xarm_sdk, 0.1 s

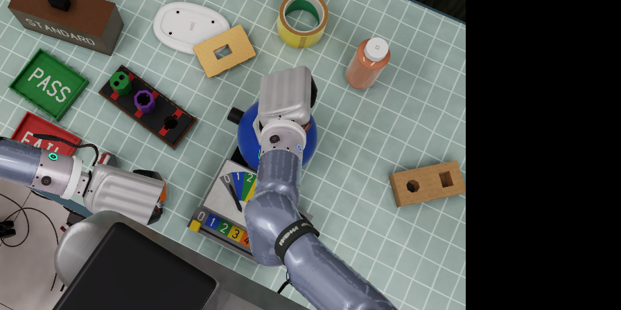R 505 20 214, -1 1 -100, 86 51 -1, 25, tips -13 73 144, -28 113 143, -27 76 81, -46 83 80, -63 89 75. L 272 166 180, -1 -1 -100, 7 -100 1, 44, tips 13 61 145, 28 121 142, 26 80 79, 43 81 74, 61 89 69. Camera 230 -36 1109, 19 10 -98, 47 -88 0
right.set_servo_cartesian([505.0, 19.8, 214.3, -179.6, -1.0, 120.7])
right.set_gripper_position(210)
right.move_thumb(-12.6, 72.8, 144.3)
right.move_index(-28.1, 112.5, 142.5)
right.move_middle(-27.3, 76.4, 81.3)
right.move_ring(-45.9, 82.6, 79.6)
right.move_little(-63.5, 88.9, 74.8)
left.set_servo_cartesian([272.2, 165.9, 180.1, 179.6, 0.4, 4.3])
left.set_gripper_position(368)
left.move_thumb(13.4, 61.4, 144.7)
left.move_index(28.3, 121.2, 142.4)
left.move_middle(25.9, 79.6, 79.0)
left.move_ring(43.2, 81.5, 74.2)
left.move_little(61.1, 89.0, 69.1)

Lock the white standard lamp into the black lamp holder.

right.set_servo_cartesian([502.8, 18.7, 211.7, -179.9, -0.9, 120.8])
right.set_gripper_position(0)
right.move_thumb(-12.7, 72.0, 144.6)
right.move_index(-28.1, 112.4, 142.5)
left.set_servo_cartesian([272.3, 165.8, 180.2, 179.6, 0.4, 4.3])
left.set_gripper_position(347)
left.move_thumb(13.4, 61.3, 144.7)
left.move_index(28.3, 121.3, 142.4)
